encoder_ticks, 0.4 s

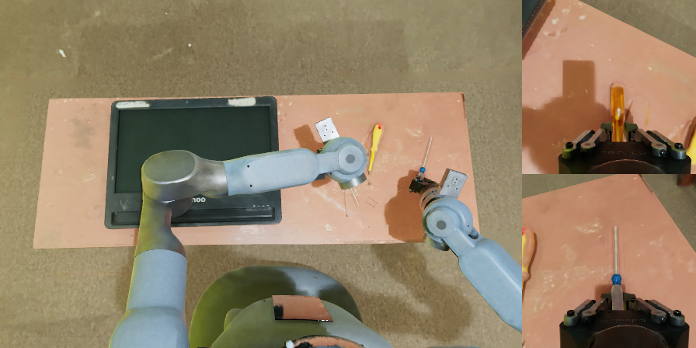R joints -63 26 6 117 101 -23 60, 422 -370 15, 50 -17 -85, -32 -95 0, 16. L joints -5 -84 60 -81 -138 -17 -74, 500 -127 16, 37 -9 -92, 39 -89 24, 19. Camera 163 60 1095, 23 1 -97, 4 -100 0
1329,2349,2118,3379,3197,1786,2729,16,1991,1092,2729,1124,481,1860,1211,19

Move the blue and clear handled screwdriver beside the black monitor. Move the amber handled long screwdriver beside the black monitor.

1327,2339,2125,3386,3209,1785,2730,0,1985,1093,2725,1120,477,1861,1204,0
